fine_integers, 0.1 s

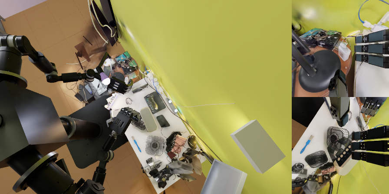R 336 -163 231, 20 -23 -95, -96 14 -24, 40, tips -110 -65 131, -108 -110 130, -83 -129 131, -61 -148 125. L 436 168 32, 39 55 -74, 89 -44 14, 65, tips -112 58 136, -123 131 137, -99 150 137, -75 171 130. Camera 393 -329 1278, 13 22 -97, 85 -52 0
33594,-16300,23096,-19962,23656,-4821,4022,-11043,-6499,13095,-10755,-10986,12990,-8314,-12854,13142,-6053,-14813,12494,43643,16775,3250,-22597,-14979,-9766,6474,-11196,5807,13589,-12275,13056,13739,-9856,15048,13660,-7517,17055,12982

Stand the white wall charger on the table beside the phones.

33589,-16294,23084,-19965,23656,-4820,3931,-11046,-6510,13085,-10748,-10978,12990,-8289,-12820,13138,-6056,-14819,12497,46214,17781,3349,-22050,-14363,-10692,6369,-11149,5779,13612,-12320,13109,13742,-9900,15103,13656,-7531,17074,12983
